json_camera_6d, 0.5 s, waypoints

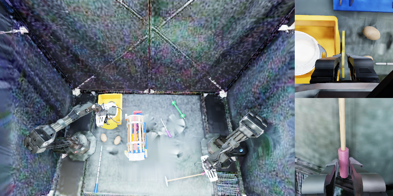R 380 492 1113, 13 64 76, -17 -74 65, 17. L -276 163 1170, 26 54 80, 4 82 -57, 9. Camera 1236, -1 -45 -89
{"right": {"position": [0.380, 0.492, 1.113], "rotation": [-0.978, 0.210, -0.015, -0.169, -0.739, 0.652], "gripper": 0.017}, "left": {"position": [-0.276, 0.163, 1.170], "rotation": [0.966, -0.180, -0.187, 0.042, 0.820, -0.571], "gripper": 0.009}}

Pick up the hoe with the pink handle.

{"right": {"position": [0.353, 0.468, 1.051], "rotation": [-0.990, 0.133, 0.044, -0.074, -0.760, 0.645], "gripper": 0.000}, "left": {"position": [-0.275, 0.156, 1.161], "rotation": [0.963, -0.191, -0.191, 0.050, 0.819, -0.571], "gripper": 0.026}}
